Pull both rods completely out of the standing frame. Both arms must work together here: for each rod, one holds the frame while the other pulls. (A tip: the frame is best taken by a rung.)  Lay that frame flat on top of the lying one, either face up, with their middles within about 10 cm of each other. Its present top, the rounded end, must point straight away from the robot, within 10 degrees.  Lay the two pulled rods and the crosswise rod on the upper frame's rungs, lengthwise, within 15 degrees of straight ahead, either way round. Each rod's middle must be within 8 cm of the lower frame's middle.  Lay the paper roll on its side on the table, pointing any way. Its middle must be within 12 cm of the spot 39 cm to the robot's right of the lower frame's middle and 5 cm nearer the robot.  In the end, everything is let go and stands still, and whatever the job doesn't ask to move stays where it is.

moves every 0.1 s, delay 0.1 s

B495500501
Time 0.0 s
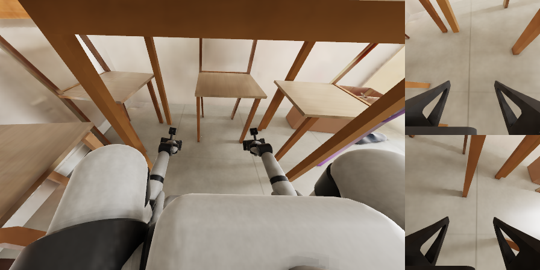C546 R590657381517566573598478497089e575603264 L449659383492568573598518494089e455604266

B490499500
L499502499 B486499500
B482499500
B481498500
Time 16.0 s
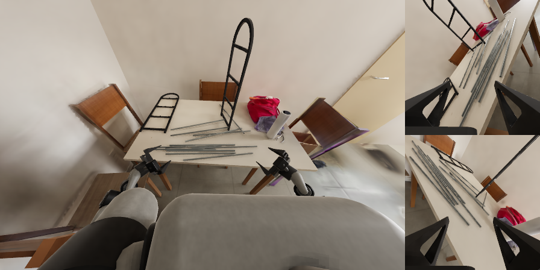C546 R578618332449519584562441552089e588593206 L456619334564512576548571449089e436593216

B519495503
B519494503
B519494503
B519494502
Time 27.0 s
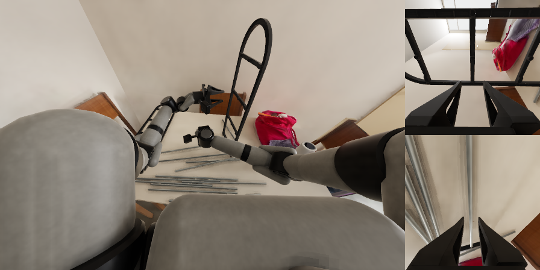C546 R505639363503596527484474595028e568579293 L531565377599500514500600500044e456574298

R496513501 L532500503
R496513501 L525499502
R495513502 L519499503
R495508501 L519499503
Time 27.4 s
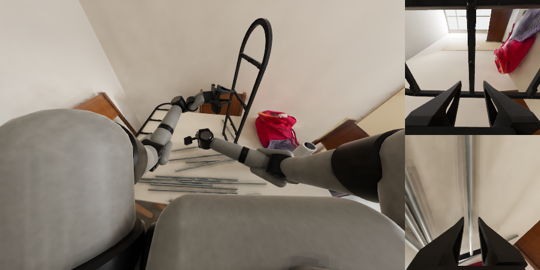C546 R506645365503596527484474595028e566581292 L541565379599499514501600500044e463574300

R495503498 L521498502
R495499499500498501473 L514498501500501500460
R495499499500498501473 L506499500500501500460
R496499499500499501486 L501499500501501500470
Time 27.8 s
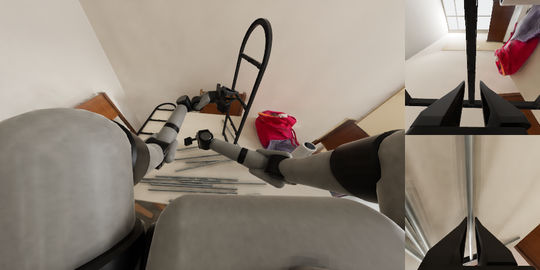C546 R506646365502596527484474595008e565581292 L546564379599499513501600500012e466574301

R497499499500499501493 L500501499500500501489
R497500499500499500493 L500501499500500501489
R497499498500499500493 L500500499500500500489
R498499499
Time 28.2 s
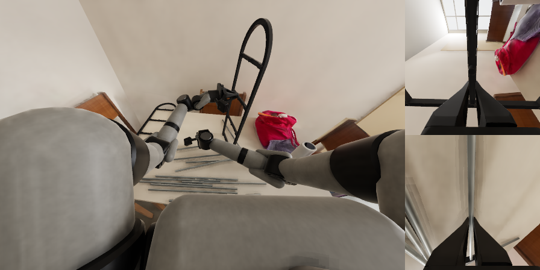C546 R505646365502596527484474595008e565582292 L547564379599500513500600500012e466573302

hold
R495495499499500503493
R491491498499500505493
R485492497499499504493
R482494496
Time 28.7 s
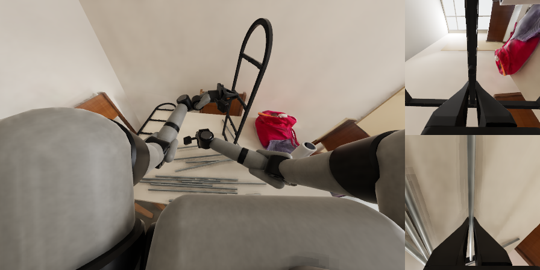C546 R502643365498596527485473595008e565582292 L547564379599500513500600500012e466573302

R483498495499498501493
R487500494499497500493
R500503494498492499493
R510506492496487499493
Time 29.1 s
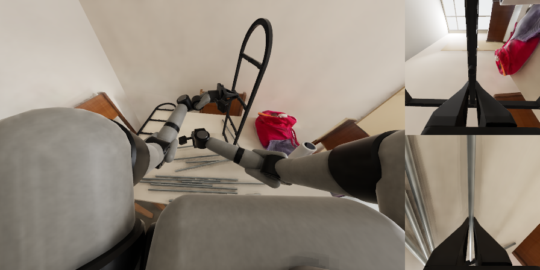C546 R495643363494597525479474594008e563582292 L547564379599499513500600500012e466574302

R514510495497492499493
R512512499e507496501
R504506502500500499521e501496502
R503501503500500499521
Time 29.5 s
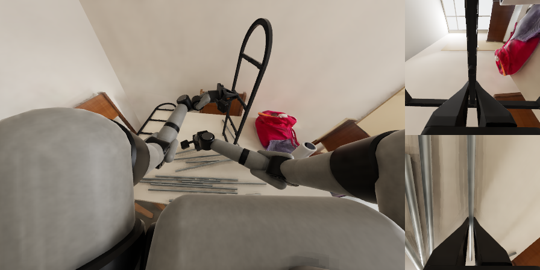C546 R499648360493598521472478593010e567582291 L547564379599499513501600500012e466574301

R501497503501500500518
R502497502
R503498502
R502498502
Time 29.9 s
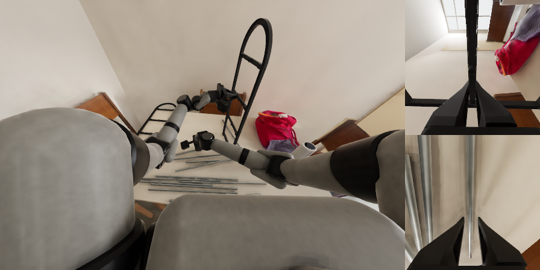C546 R498647360493598521471478593027e567581291 L547564379599499513501600500012e466574301

R502499502
R506485497
R508471492
R507475494
R516486489500505498500
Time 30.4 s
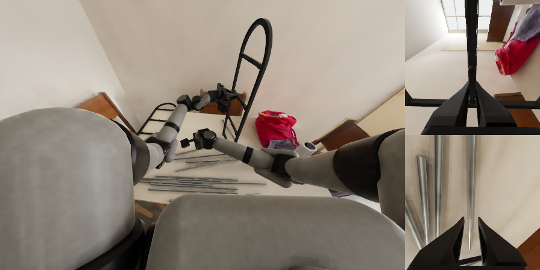C546 R499638360492597523470475592027e572580291 L547564379599499513501600500012e466574301

R526492479500508497500
R526493478500507498500
R527492484501507498500
R526492484502507498500
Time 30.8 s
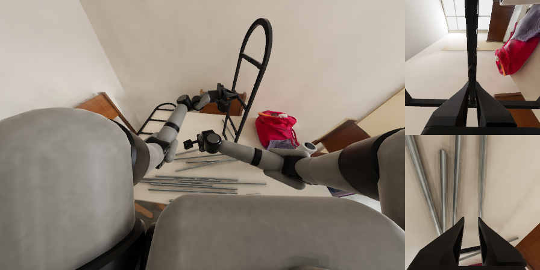C546 R508636351496597523479477595027e579577290 L547564379599499513501600500012e466574301

R522492484502506498500e518486499
R518495487501505498500e514486501
R511495496500503499500
R508499496500503500500
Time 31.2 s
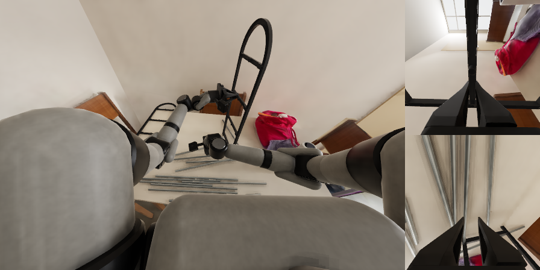C546 R514634346500597526484475595027e584574289 L547564379599499513501600500012e466574301

R509503494500503500500
R510504494500503499500
R509504494
R507503494500502500500
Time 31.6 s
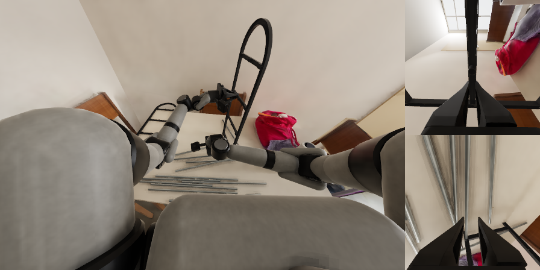C546 R517634345502597526486475596027e586573288 L547564379599499513501600500012e466574301

R507503494500503500500
R507504494
R506503495500502500500
R504501498
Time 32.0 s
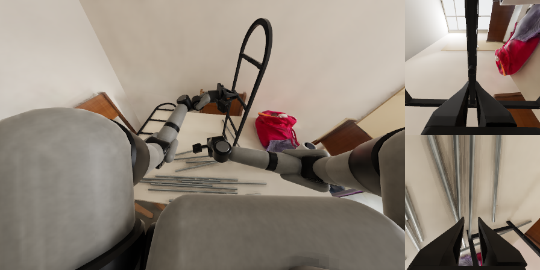C546 R520635343502597525488475596027e587574287 L547564379599499513501600500012e466574301

R502501499
R501500499
hold
R501511503501502500500
R501523507
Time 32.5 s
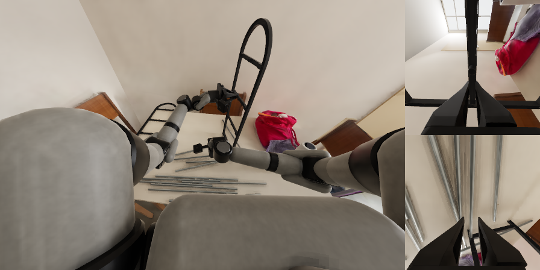C546 R520636343503596527489474596027e587575286 L547564379599499513501600500012e466574301

R501528505
R498520504
R496510501499500501473
R497503500499500500473
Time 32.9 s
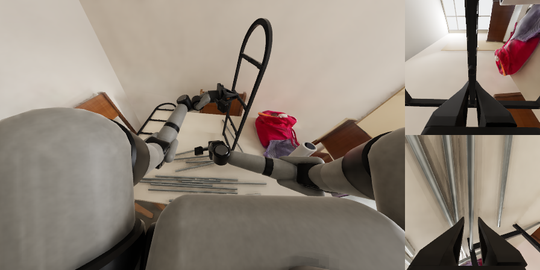C546 R522644346504596527491474596021e586579284 L547564379599499513501600500012e466574301

R498500500499500500486
R499500500500500500493
R498501499500500500493
R499500499499500500493
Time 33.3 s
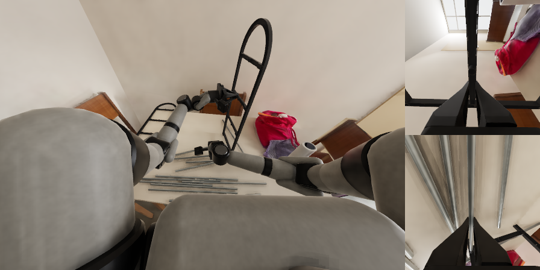C546 R521645346504596527492474596008e585580284 L547564379599499513501600500012e466574301

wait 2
R495497498499500503493
R491494499499500505493
R486495497499499505493
R481496496500498503493
R478496496
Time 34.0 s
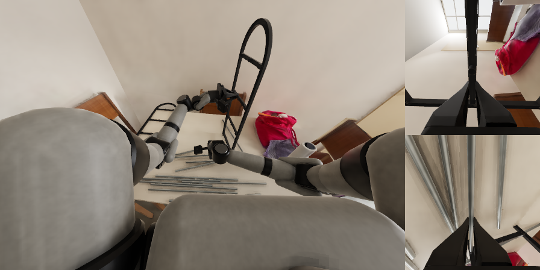C546 R518643346500597526493474596008e584580284 L547564379599499513501600500012e466574301

R481498498
R486494499
R488487500
R491476502
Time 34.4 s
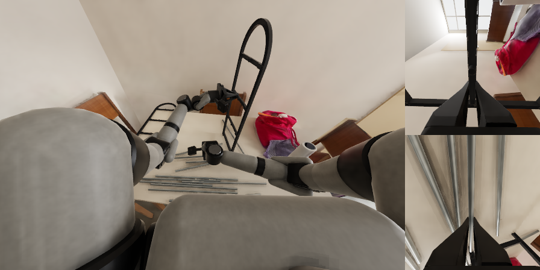C546 R510642344498597524492476597008e580580287 L547564379599499513501600500012e466574301

R495469504
R498476504
R499488504
R501498500
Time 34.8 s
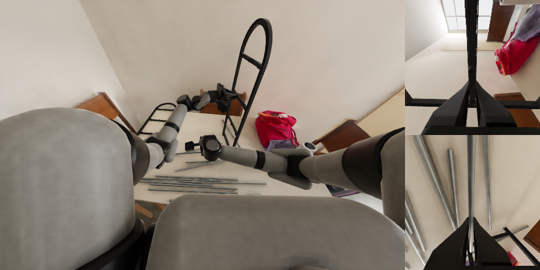C546 R509634345498597526492474596008e579576290 L547564379599499513501600500012e466574301

hold
hold
hold
R507497486496497498493 L500492500
R512495472492492497493 L500485500
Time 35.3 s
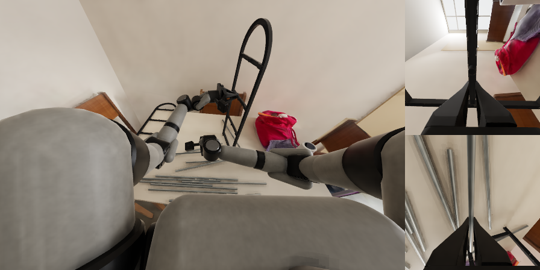C546 R509634342498597523490477597008e581575290 L547564379599499513501600500012e466573302

R516494471492491497493 L500482501
R521495474492491496493 L499481501
R521494471490489496493e523472501 L498479501
R519496473491490496493e520472502 L497481501
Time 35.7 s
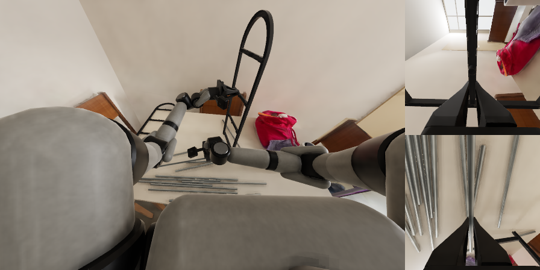C546 R515633329500599510477490597008e589569288 L546558379599499513501600499012e464572301

R525493485496496498493 L485488504497497503490
R530493488497500499493 L473493507494494505490
R533496486496501499493 L466496509493493505490
R535497492497502500493 L465500509493493505490
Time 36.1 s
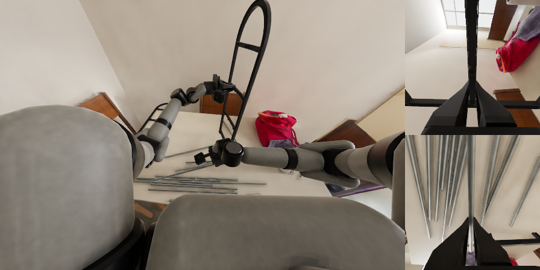C546 R525631322503600504474497597008e598562285 L537555382598504519497600492012e457571300

R536496497498504501493e527479483 L465502508493493505490
R539499497498505500493e526478482 L464504508492493506490
R526499498 L476502506495496504490
R524497499500502500493 L475502506495496504490
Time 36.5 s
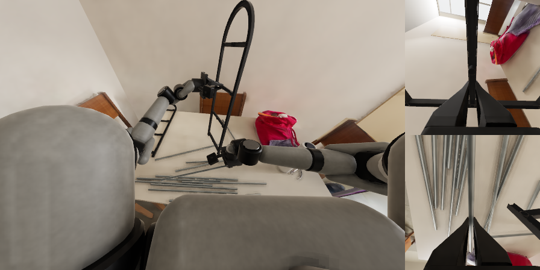C546 R539630321503600502480499598008e607555278 L524557385595514527491598483012e447568297

R528496498499503502493 L471500507494495503490
R538497497498505501493 L462501510493492505490
R527501497499503500493 L474499507496495504490
R523500495499502501493e511480488 L474497506496495503490
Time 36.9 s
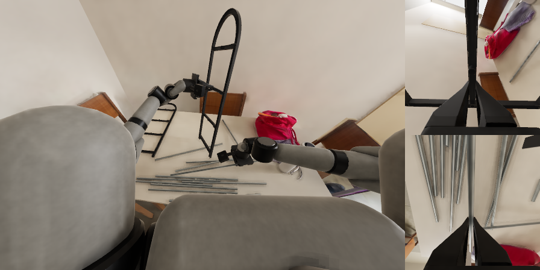C546 R551629321503600502485499599008e614550271 L513559388592521532487596474012e441566294

R527498496498503502493e512474486 L470499507494494504490
R539495500499505500493 L461500509493492505490
R527495503501503499493 L473497507496495503490
R508498499 L475498504496495503490
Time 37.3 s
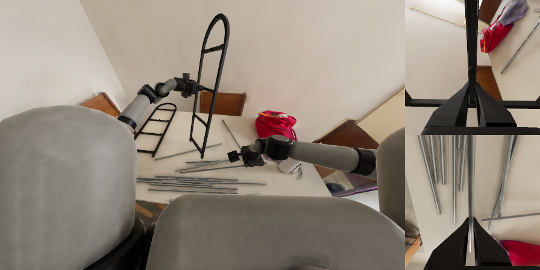C546 R562627321502600501490499600008e617543267 L502561390588529537485592465012e435563292

R497500497 L470500504494494504490
R496499498e498491503 L460504505492492506490
R496499498e497489504 L473501504495495504490
R498497503 L474501501495495503490
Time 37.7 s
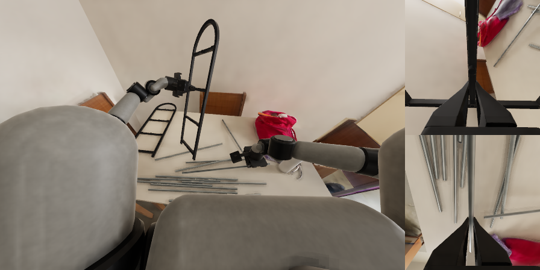C546 R561629318501600498489502599008e618541266 L491563392583537540482588456012e430559289

R500497506 L470502500493493504490
L460507500492491506490
L474503500495495504490
Re497489504 L476505497494495503490
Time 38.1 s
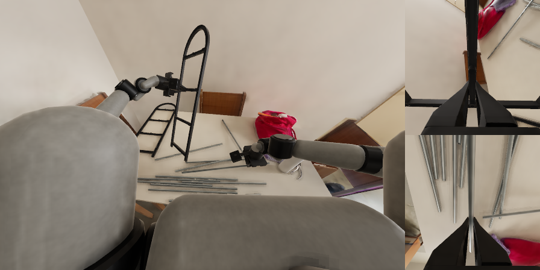C546 R561628320501600501489499599008e617540267 L479565392577546544481583447012e425556285

Re497488504 L471508495492493504490
R500498501 L465511494491491506490
R500498503 L466512493491491506490
L468513490491492506490
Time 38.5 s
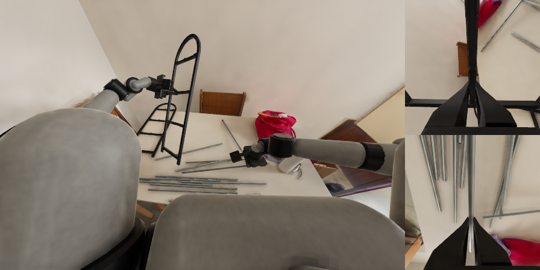C546 R561628319501600500489500599008e617538267 L468570390570555546483575436012e421552281

L469514490491492506490
L470515488491492506490
Re497490503 L472516485490492506490
Re497490503 L472518484490492506490
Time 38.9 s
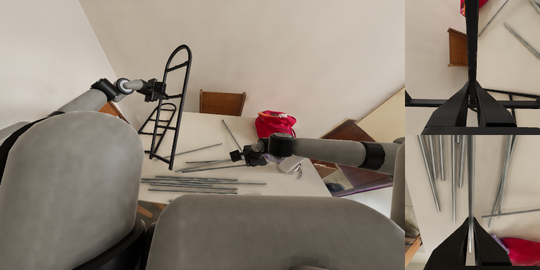C546 R561628319501600500489500599008e616537268 L456576386559566546485565426012e416547275

R500497502 L472518483490492506490
R499497502 L473518482490492506490
L473519481490492506490
R500500498 L473519481491492506490
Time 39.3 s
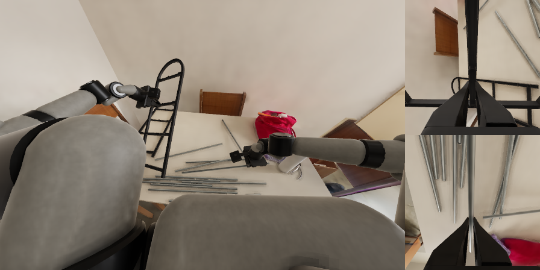C546 R561628320501600500489500599008e616536268 L445584380548577542488554416012e413541269

L472520481491491505490
L473519481491491505490
Re497492503 L483510489495494503490
Re497491503 L484509489495495504490
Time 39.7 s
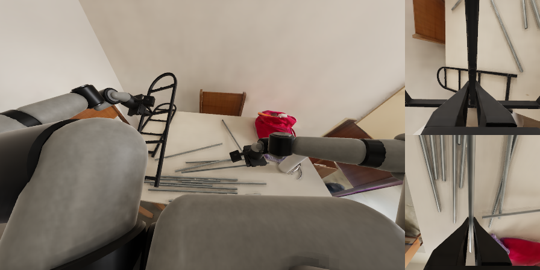C546 R561628320501600500489500599008e616535269 L436591373539584538493543410012e411536265

R500498502 L480514486493493504490
R500498502 L473518481491492505490
L483511488494495503490
L484512487494495504490
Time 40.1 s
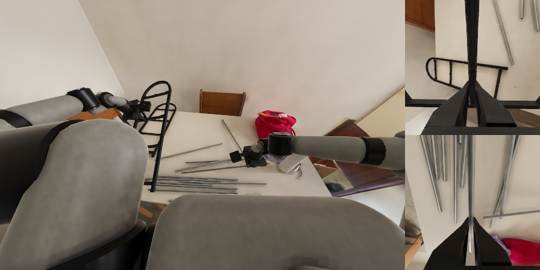C546 R561628319501600500489500599008e615534269 L427598368530590533499535406012e410532263

L478515484492493505490
L473519480491491506490
L482511488494495504490
Re497494503 L481513487494495504490
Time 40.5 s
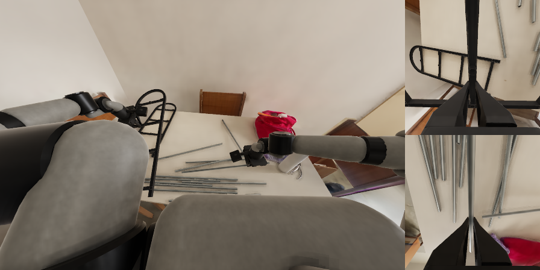C546 R561628320501600501489500599008e615533269 L419604362522594526506525403012e410531262

Re497493503 L477515484492493505490
R500498502 L472519480490491506490
R500499502 L481511487494495504490
L482512487494495504490
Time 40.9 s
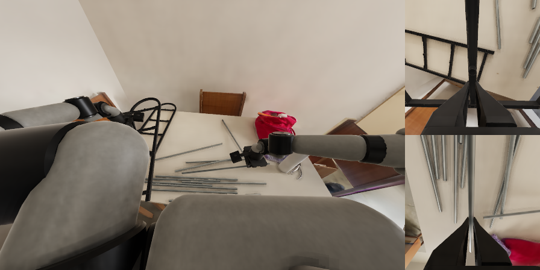C546 R561628319501600500489500599008e614532270 L412610357516597519513517402012e410531262

L477515484492493505490
L473518481491492506490
L482513486494495504490
L488511489495496503490
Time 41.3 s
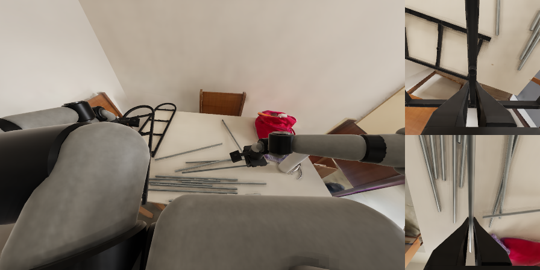C546 R561628320501600501489500599008e614532270 L403615351507599511520509402012e410532261

L487509491495496503490
L486509491495496503490
L489507493496496502490
Re497494502 L492505494497497502490
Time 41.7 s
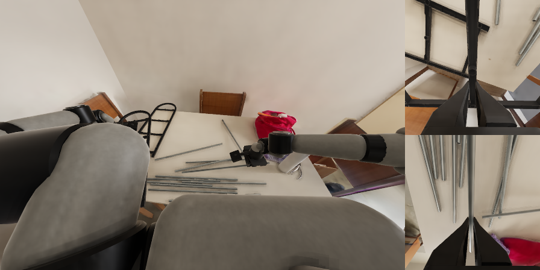C546 R561628320501600501489500599008e614531270 L399619348503600505525504403012e410534262

Re497494502 L493504495497498502490
R499498502 L494504495498498501490
R499498501 L494504495498498501490
L493503495498498501490
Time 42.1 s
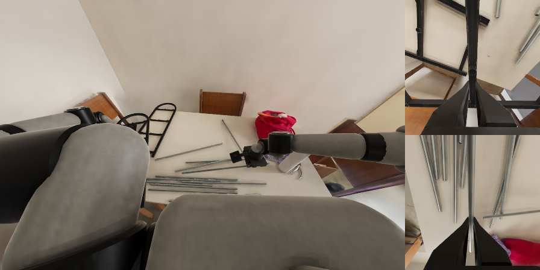C546 R561628319501600500489500599008e614530270 L397621346502600503527502404012e410535262

L493503496498497502490
L496502497
L499501498
hold
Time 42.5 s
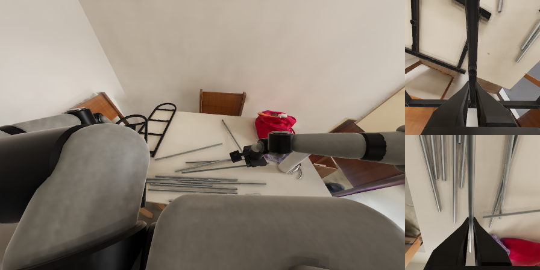C546 R561628320501600501489500599008e614530271 L395621346500600502529502404012e410535262

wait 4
B502504494
B504509489
B506513484
B507517483
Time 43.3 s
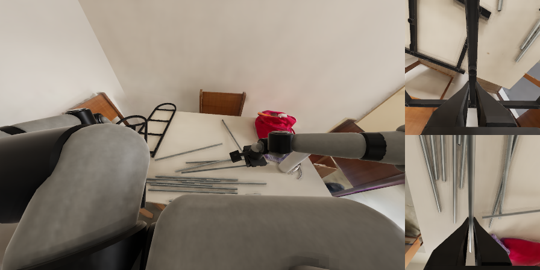C546 R558628318501600500489500599008e611531269 L392622343500600501530501404012e408536260

B507518482
B507518482
B507518482
B508518481
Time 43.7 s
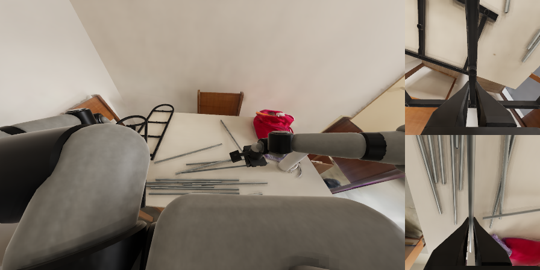C546 R554630324501600500490500599008e607533275 L388624351500600501529501404012e403538268

B508518481
B508518482
B508518482
B507518482
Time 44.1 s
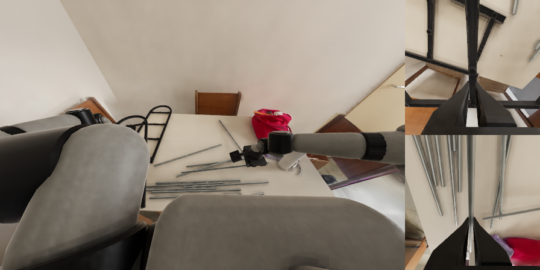C547 R556630319501600500489500599008e609533270 L390624345500600501529501404012e406538262

B507518482
B507517481
B507517481
B508517482
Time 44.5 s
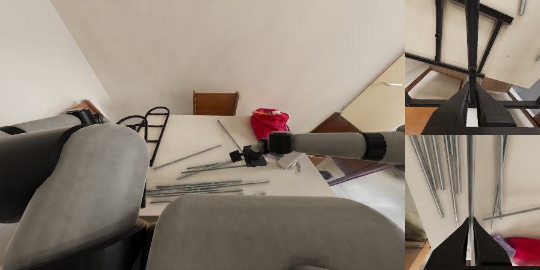C547 R560629321501600500489500599008e613532272 L394623347500600501529501404012e410537264

B508518482
B508518482
B508518482
B507518482
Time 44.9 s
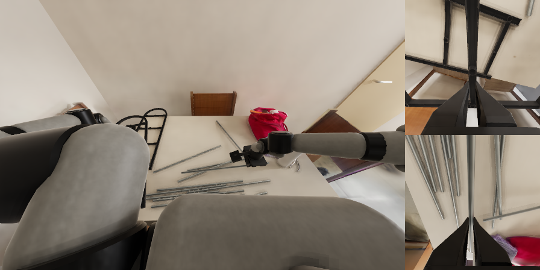C546 R559628321501600500488500599008e612531272 L393622346500600501530501405012e409536263

B507518482
B507518482
B507518481
B508518481
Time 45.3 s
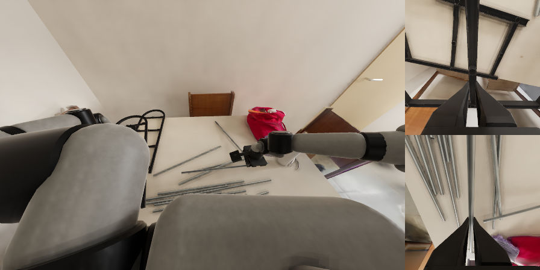C546 R559628321501600500491500600008e612531271 L394623349500600501528501404012e408536266

B508518481
B508518482
B507518482
B507518482
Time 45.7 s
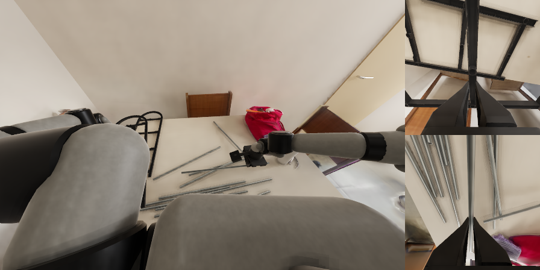C547 R561631319501600500489500599008e614534270 L395625344500600501529501404012e410539261

B507518482
B507518482
B507518482
B507518482
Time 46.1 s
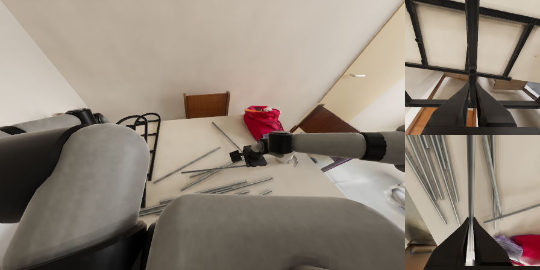C547 R557631321501600500489500599008e610534271 L391625346500600501529501404012e406538263

B508518482
B508518481
B508518482
B507518482
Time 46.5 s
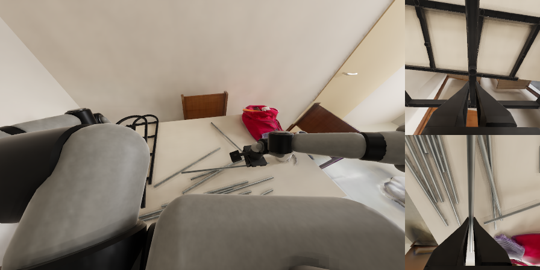C546 R559630320501600500489500599008e612533271 L393624346500600501529501404012e408538263

B507518482
B507518482
B507518481
B507518481
